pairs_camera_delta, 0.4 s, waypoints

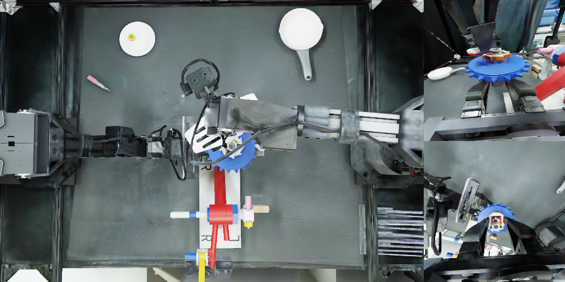R 29 -19 649, 1 6 100, 87 -49 2, 33. L 39 15 727, 100 0 -2, 0 100 -6, 28. Camera 832, -1 -6 -100

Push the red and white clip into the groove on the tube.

R: position x=+0 y=+0 z=+2 rotation rx=+0.0 ry=+0.3 rz=+0.0 grip=-4 | L: position x=+0 y=+0 z=+0 grip=-28
